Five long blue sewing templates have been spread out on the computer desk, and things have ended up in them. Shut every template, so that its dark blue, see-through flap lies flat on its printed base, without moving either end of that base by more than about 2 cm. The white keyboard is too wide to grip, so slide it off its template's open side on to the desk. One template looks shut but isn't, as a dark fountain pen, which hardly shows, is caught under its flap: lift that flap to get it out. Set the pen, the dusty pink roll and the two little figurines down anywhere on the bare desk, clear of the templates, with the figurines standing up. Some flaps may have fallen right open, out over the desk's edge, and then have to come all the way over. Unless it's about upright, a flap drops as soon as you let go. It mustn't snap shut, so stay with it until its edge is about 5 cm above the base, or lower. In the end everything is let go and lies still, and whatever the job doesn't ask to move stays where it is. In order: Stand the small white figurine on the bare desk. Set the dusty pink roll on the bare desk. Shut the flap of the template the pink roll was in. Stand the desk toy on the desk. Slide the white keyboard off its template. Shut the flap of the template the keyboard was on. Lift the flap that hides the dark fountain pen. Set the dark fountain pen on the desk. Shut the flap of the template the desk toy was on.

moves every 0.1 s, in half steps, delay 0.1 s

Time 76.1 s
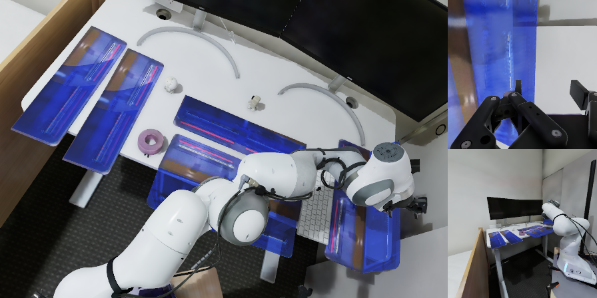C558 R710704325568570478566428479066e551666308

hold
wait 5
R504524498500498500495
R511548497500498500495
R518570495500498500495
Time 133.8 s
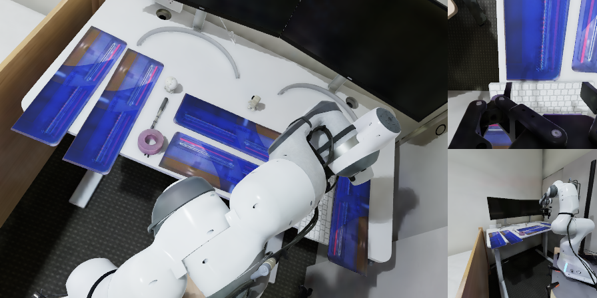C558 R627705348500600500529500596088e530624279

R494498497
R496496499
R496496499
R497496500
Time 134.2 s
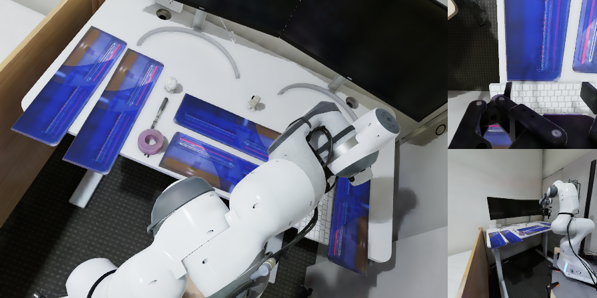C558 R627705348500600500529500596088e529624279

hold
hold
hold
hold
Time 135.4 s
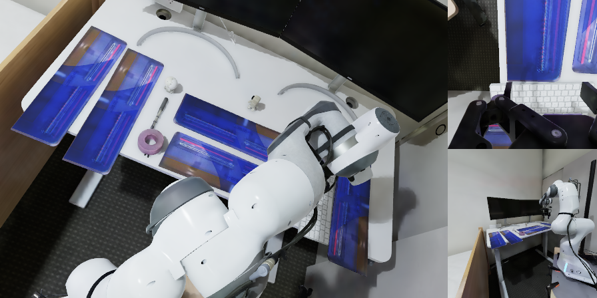C558 R627704348500600500529500596088e529624279

hold
hold
hold
hold
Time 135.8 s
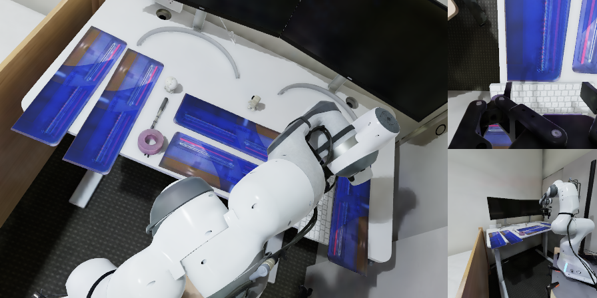C558 R627704348500600500529500596088e529624279

done
